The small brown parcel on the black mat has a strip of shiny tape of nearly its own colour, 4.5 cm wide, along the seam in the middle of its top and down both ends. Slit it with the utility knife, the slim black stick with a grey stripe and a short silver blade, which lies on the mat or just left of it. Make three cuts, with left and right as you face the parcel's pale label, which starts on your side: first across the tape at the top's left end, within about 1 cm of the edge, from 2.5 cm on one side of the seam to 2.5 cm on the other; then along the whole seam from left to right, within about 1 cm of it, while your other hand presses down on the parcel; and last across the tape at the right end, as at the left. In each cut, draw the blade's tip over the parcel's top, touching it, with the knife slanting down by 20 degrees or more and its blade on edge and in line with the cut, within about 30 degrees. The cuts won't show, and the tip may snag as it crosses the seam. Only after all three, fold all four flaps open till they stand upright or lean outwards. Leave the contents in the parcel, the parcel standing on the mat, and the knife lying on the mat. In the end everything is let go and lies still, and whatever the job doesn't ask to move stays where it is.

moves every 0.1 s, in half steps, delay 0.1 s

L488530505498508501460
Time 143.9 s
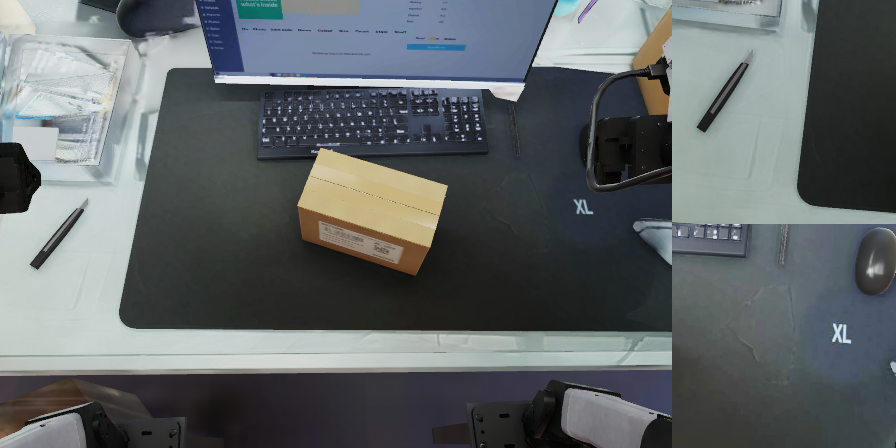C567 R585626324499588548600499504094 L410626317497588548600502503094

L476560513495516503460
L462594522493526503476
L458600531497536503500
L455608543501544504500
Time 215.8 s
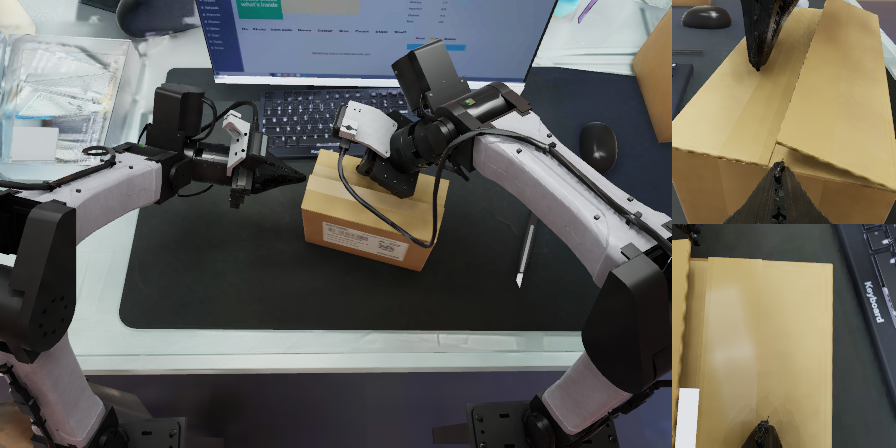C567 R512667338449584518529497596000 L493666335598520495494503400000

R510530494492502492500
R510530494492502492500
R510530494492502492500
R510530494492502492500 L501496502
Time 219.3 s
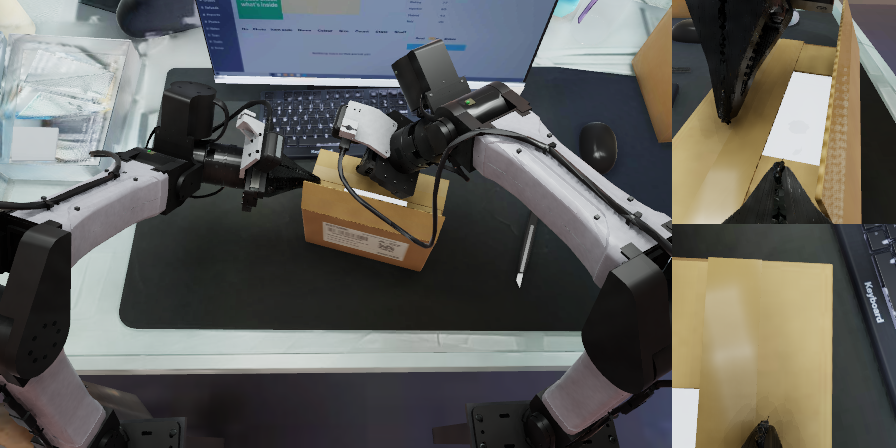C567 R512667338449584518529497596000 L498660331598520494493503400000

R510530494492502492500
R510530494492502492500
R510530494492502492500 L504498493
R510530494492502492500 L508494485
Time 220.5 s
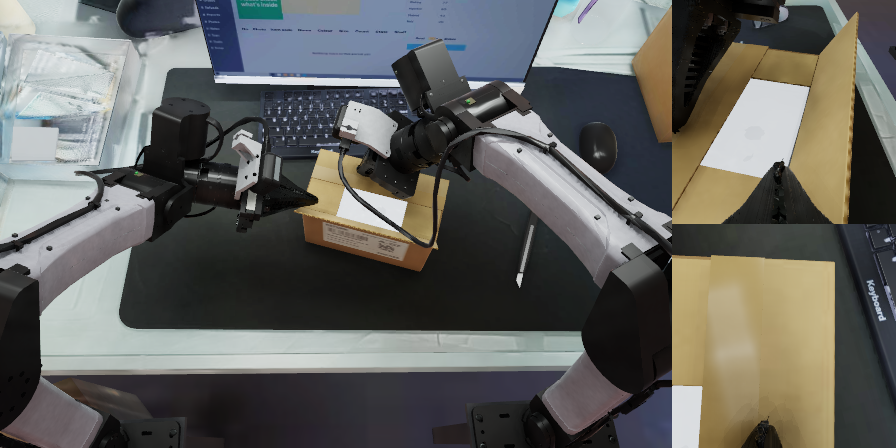C567 R512666338450585517529498596000 L498657321597524495494504400000

R526368486512512519500 L490510463500502510500
R544358469515518530500 L492506471500502510500
R575356450519530540500 L505496497499492520500
R594362440522536546500 L517488516499482533500
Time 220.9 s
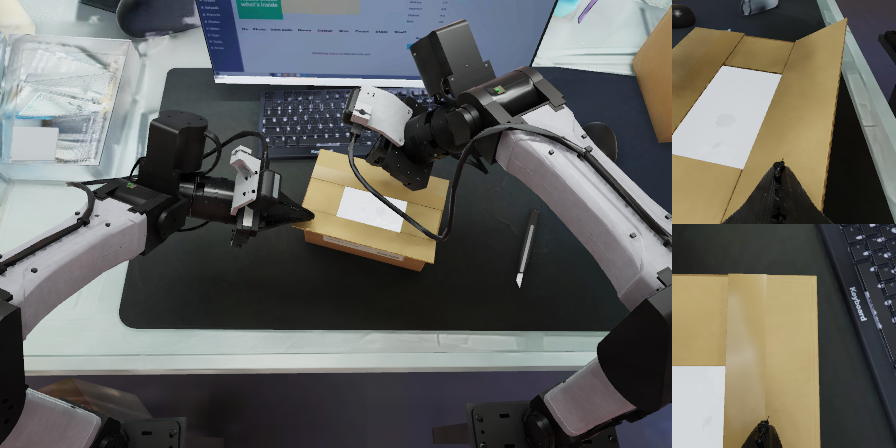C567 R516655336447582522534497594000 L497658316596528495494503400000

R608396441519538540500 L530476538496468542500
R614424451515538530500 L539464554496456551500
R621452459514536520500 L543474553488436553500
R625468459511532513500 L545490545479422555500
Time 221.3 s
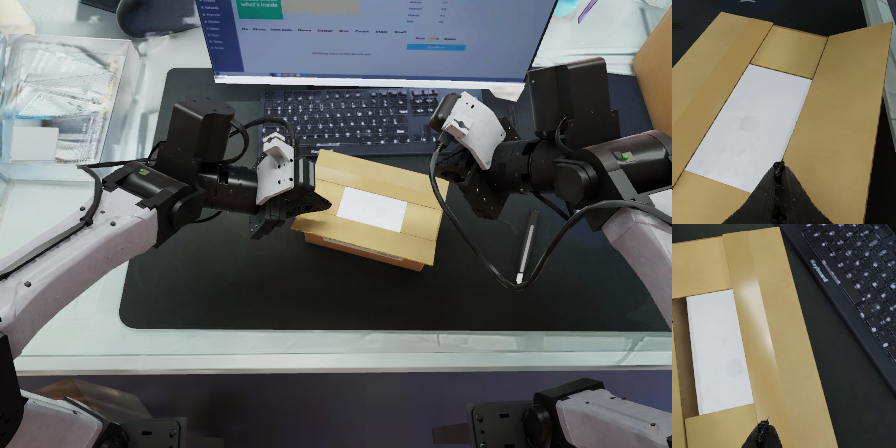C567 R537644327443572539554497584000 L504654320589545507506504400000

R628486454508522508500 L543510537473408553500
R627496450509512504500 L540514540472396551500
R622518446508500502500 L533528545473396545500
R616530445506492501500 L524550547473398545500
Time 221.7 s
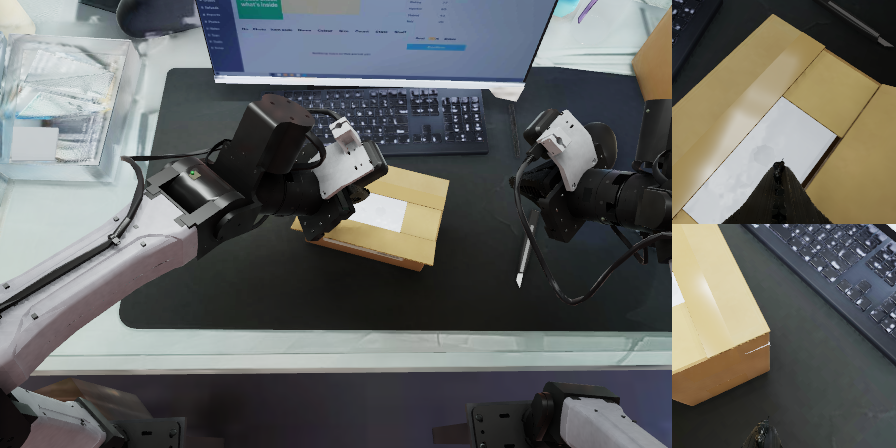C567 R562647323451571550571499571000 L517651322570565530539500408000

R564522454503484503500 L501572541477418538500
R514512466499480504500 L487576536485436529500
R477496476503478505500 L475556527491458520500
R477484482505486505500 L480530524497472514500
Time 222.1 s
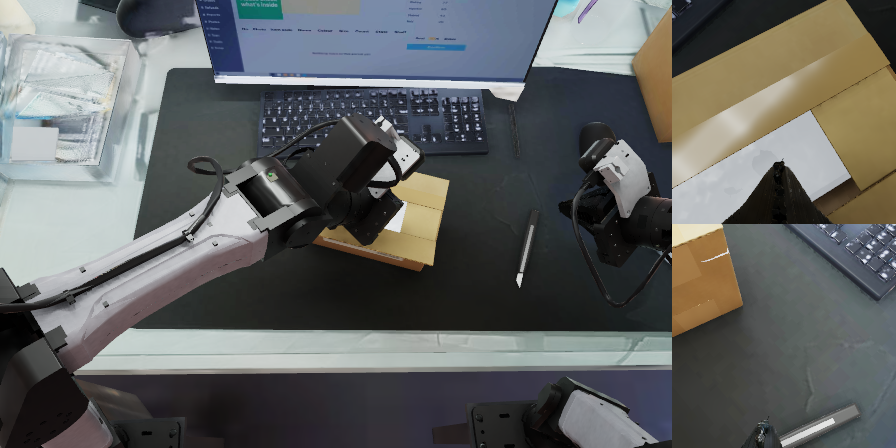C567 R576653318452573548571500571000 L521660326546578542568500426000

R480480489505492505500 L490514518500484508500
R483478492505494505500 L496508516503490507500
R485478492505494505500 L499508512503494507500
R485478492505496505500 L501508513501496506500
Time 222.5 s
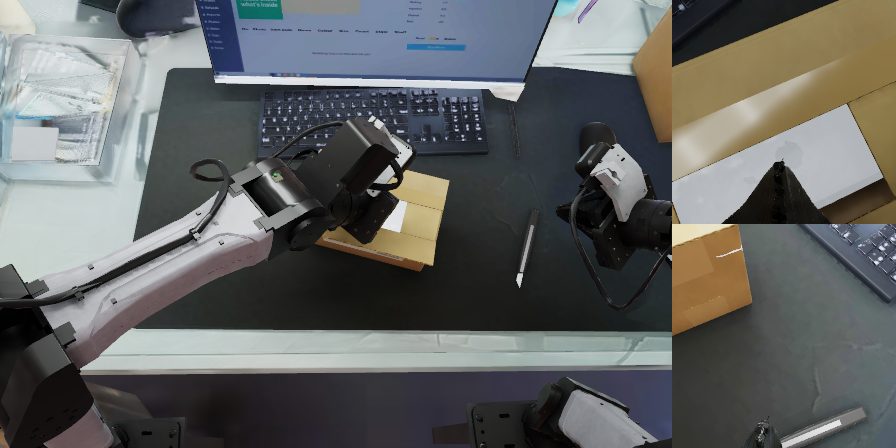C567 R575654317450573547569500573000 L519661327541580545573501432000

R487480495505496505500 L502508511
R492480498505498503500 L500504508
R496482499506498501500 L497502503
R498484501506500499500
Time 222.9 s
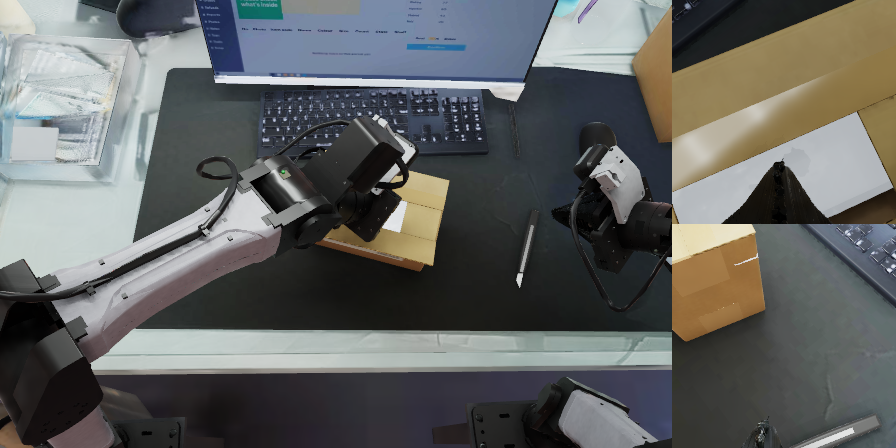C567 R573653316447571546567503574000 L520662329538581545574502433000

R501486502505500497500
R503488503
R503494503
hold
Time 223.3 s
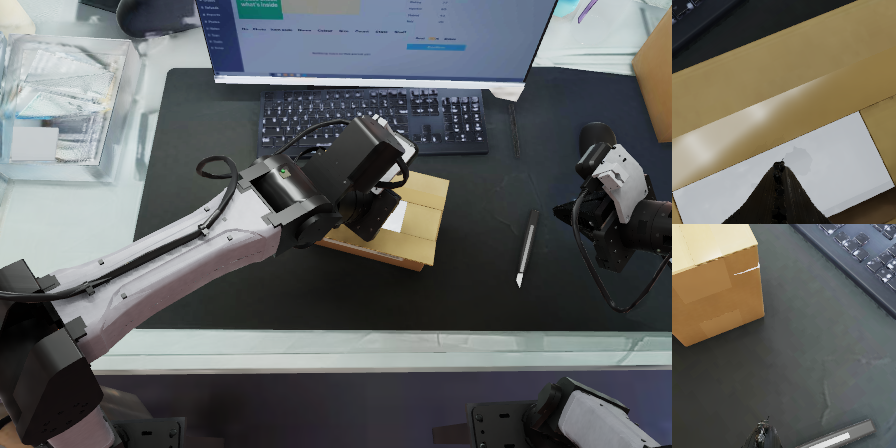C567 R573651316447570547567500574000 L520662329538581545574503433000

R502504500
R502504500
R502504500
R502504500
R502504500
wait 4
L502512499500498498500
L503522497
L502536499502496499500
L502548499
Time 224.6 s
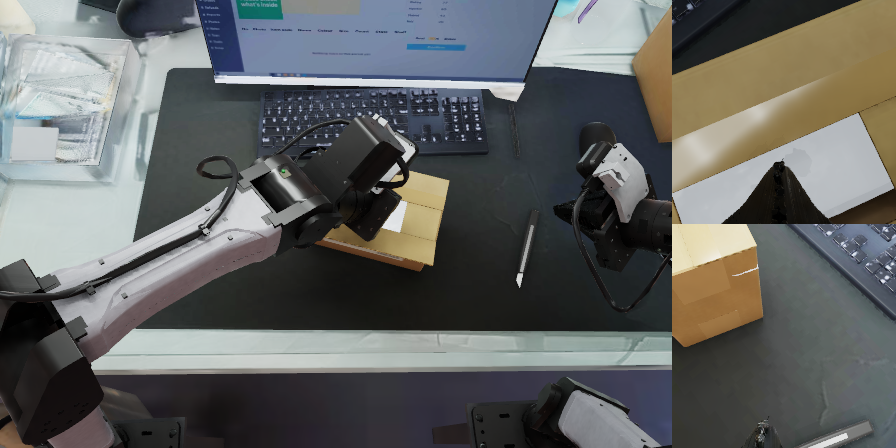C567 R573651316447570547567500574000 L520663329538580546574503433000

L502554500505496497500
L505552503507498496500
L507544506510498492500
L510534511511498490500
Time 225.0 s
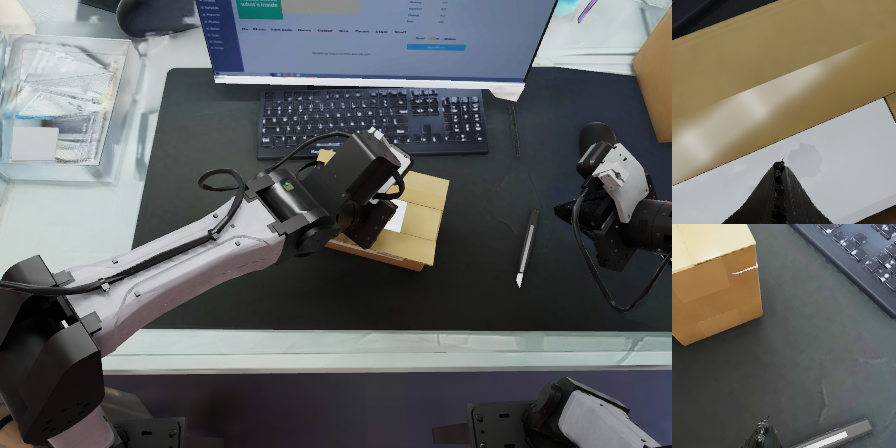C567 R573651316447571547567500574000 L519670329538580546575503434000

L511520515513498489500
L508514516513500489500
L505510515512500491500
L503508515510500494500
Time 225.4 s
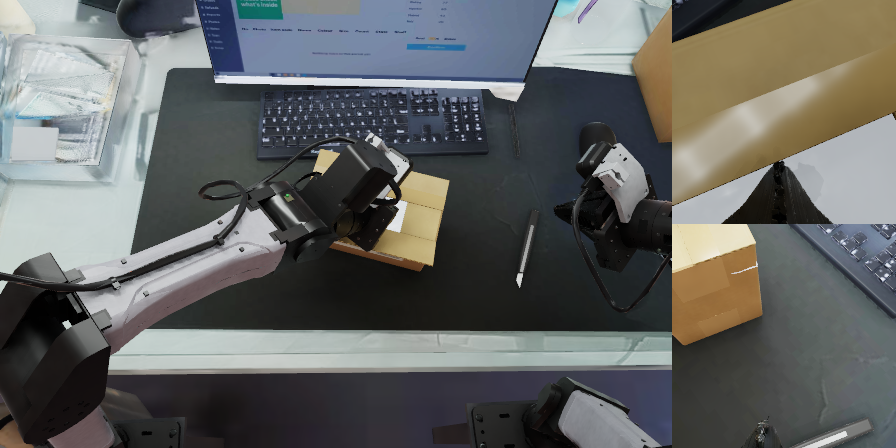C567 R573651316448571547567500574000 L521672330541576550575502434000

L503500513509500496500
L503492513507500497500
L501482515507500497500
L502470517507500497500
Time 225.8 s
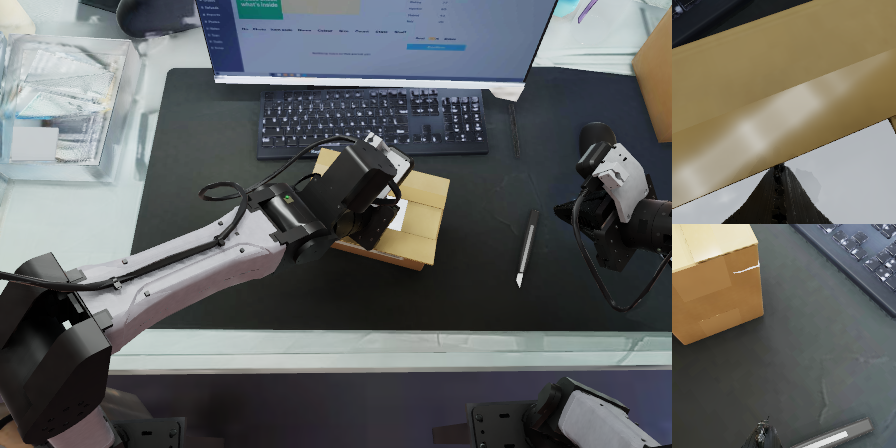C567 R573651316447571547567500574000 L521671331542575551575502434000

L502458525507500497500
L503450530507500497500
L502454535
L500464535
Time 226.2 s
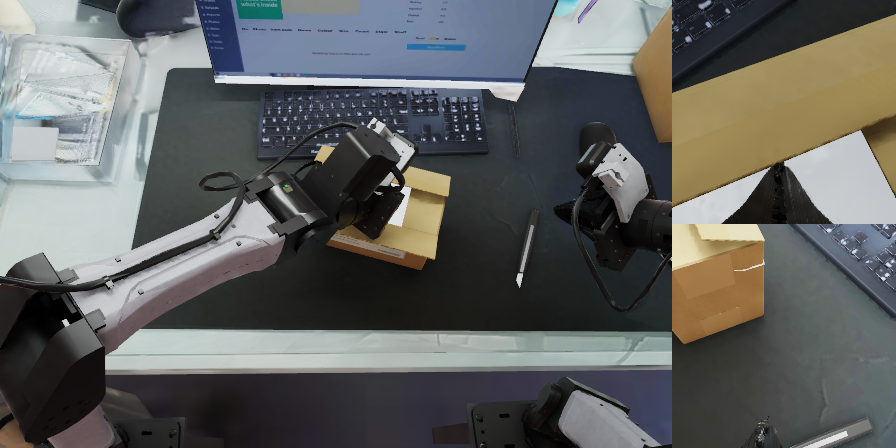C567 R573651316447571547567500574000 L523665334544573553576501435000

L501478537
L501486539499504506500
L503496540497504505500
L504500542497504505500
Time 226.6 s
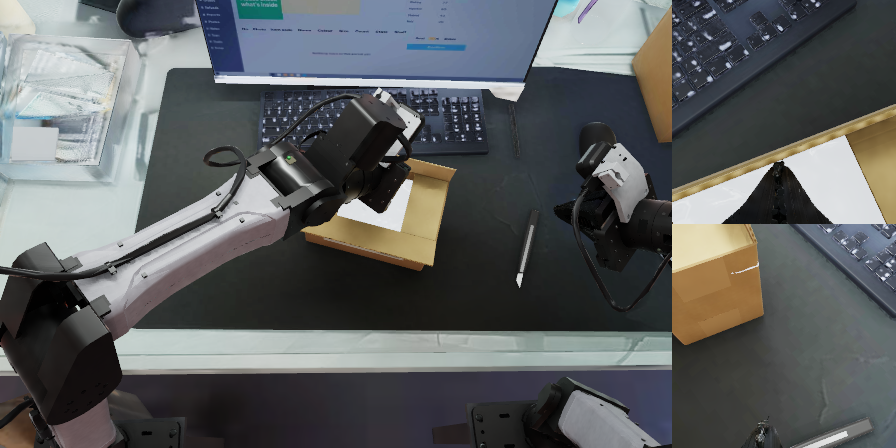C567 R573651316447571547567500574000 L524659341543572555577502436000

L506506543497504503500
L506510543499506504500
L505514532499506504500
L503512523497506503500
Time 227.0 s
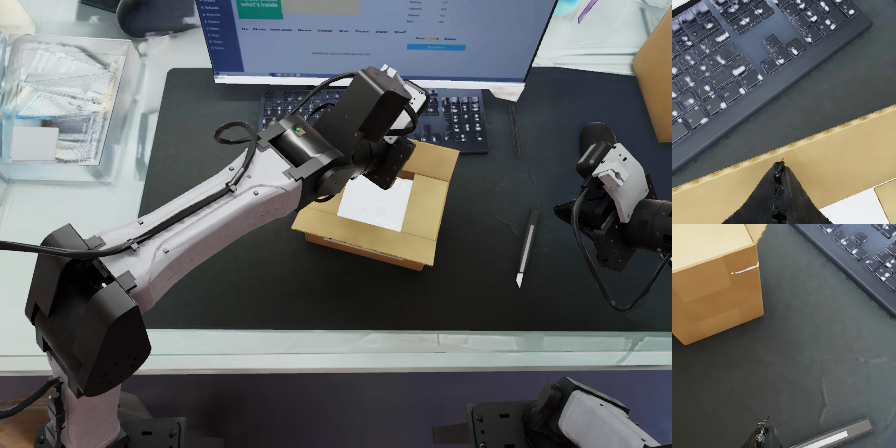C567 R573651316447571547567500574000 L526659349542572555577503437000

L497498493492508506500
L492484471489508510500
L491478451487518511500
L492478437485526513500
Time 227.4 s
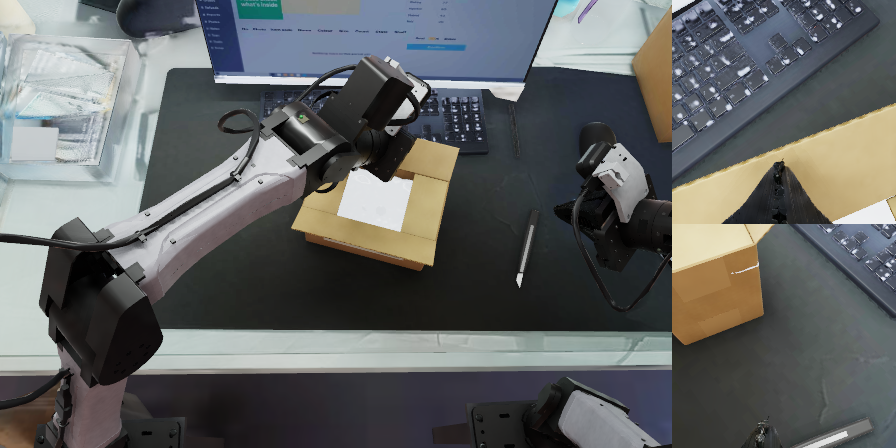C567 R573651316447571547567500574000 L526658350541575553577503436000

L499484428489548512500
L508482424494566509500
L516482422497582505500
L518476424500590500500
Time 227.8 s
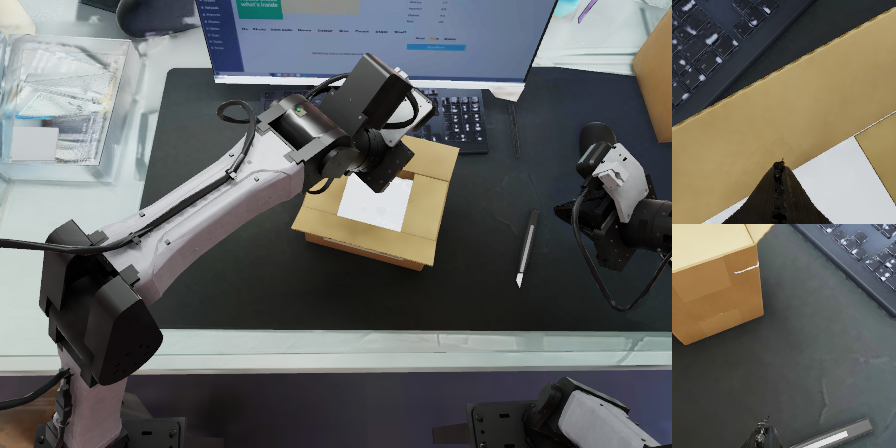C567 R573651316447571547567500574000 L526660342544581539563504422000

L519478428503588497500
L516484440503580495500
L511502455501560494500
L508518465501544494500
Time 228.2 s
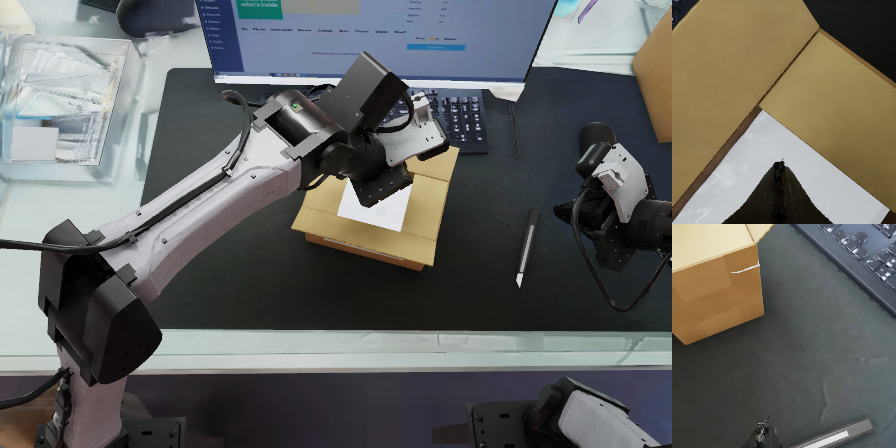C567 R573651316447571547567500574000 L529660333554582520530504405000

L506522477499528496500
L500524482497518497500
L501516488497512497500
L500514490497508497500
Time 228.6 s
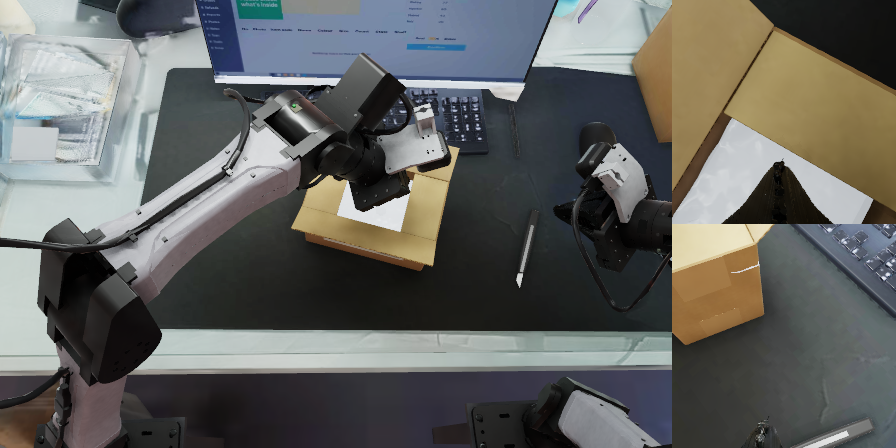C567 R573651316447571547567500574000 L530661330557581515519505402000

L500514492497508497500
L500514492497508497500
L499512494497506497500
L501506496
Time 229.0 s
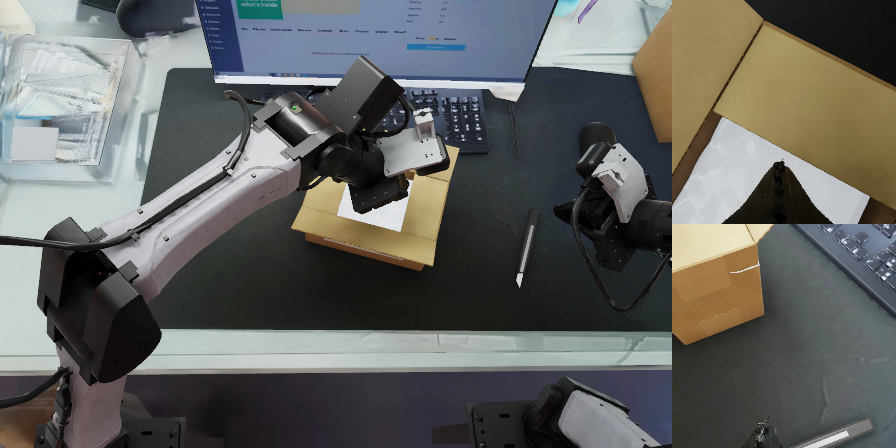C567 R573651316447571547567500574000 L530662329557581512516504401000

hold
L502496499
hold
hold
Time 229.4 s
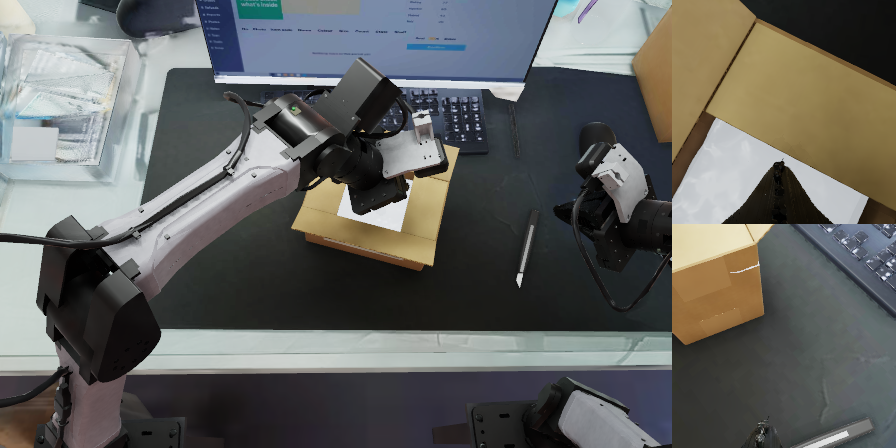C567 R573651316447571547567500574000 L530663329559580511515503401000

hold
L497510503
L496520507
L496532507
L498534508
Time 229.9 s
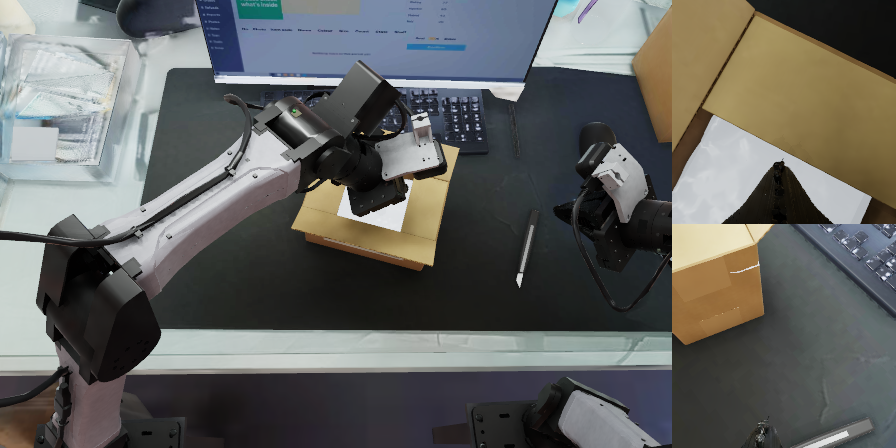C567 R573651316447571547567500574000 L529665329558580511515502401000

L505536505
L509534504
L513530505503500495500
L516528504503500495500
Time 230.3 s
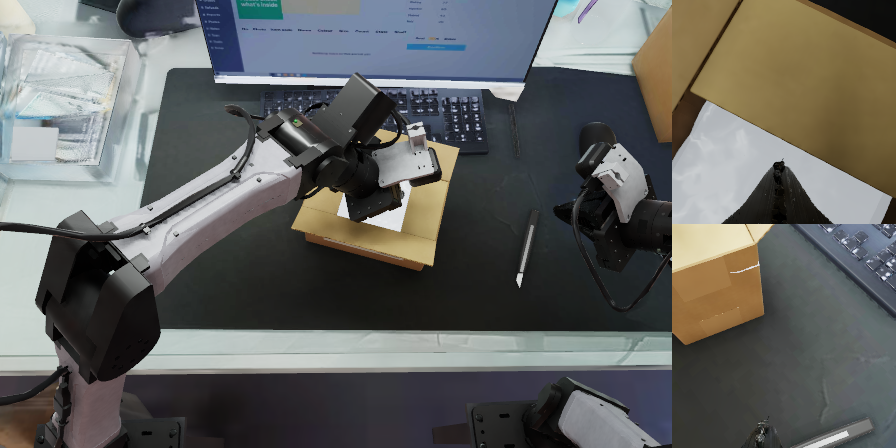C567 R573651316447571547567500574000 L529670329558580511515502401000

L518520500501500494500
L523510499502500492500
L523504497502500492500
L519504496
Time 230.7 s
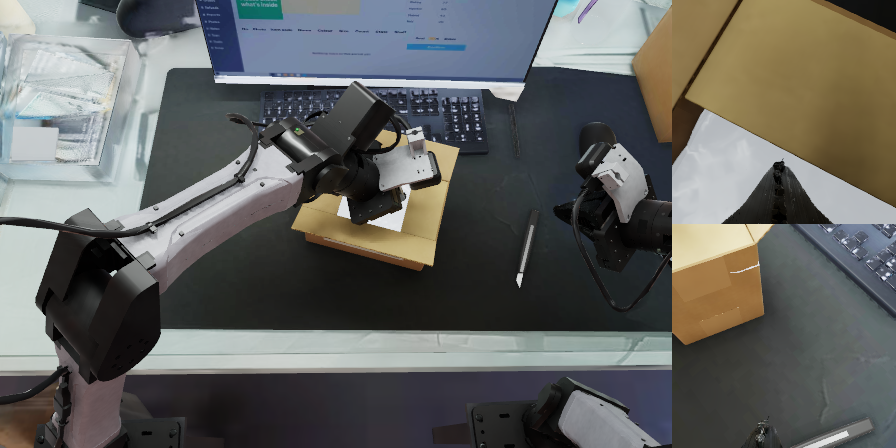C567 R573651316447571547567500574000 L530672330561579512515504401000

L520492494
L520486492
L521474491
L523462491
